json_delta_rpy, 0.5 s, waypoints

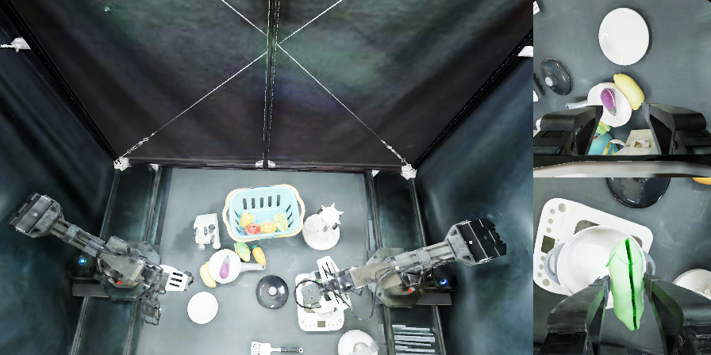R -56 -179 150, 4 29 -96, 91 39 15, 32. L -48 239 143, 0 -40 -92, 24 89 -38, 44. Camera -217 14 1241, 44 -1 -90, 2 -100 3

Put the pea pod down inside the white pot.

{"right": {"position": {"x": -8.4, "y": -4.0, "z": -71.2}, "rotation": {"roll": 0.0, "pitch": -0.5, "yaw": 7.0}, "grip": 0.00}, "left": {"position": {"x": 0.2, "y": -0.1, "z": 0.0}, "grip": 0.70}}
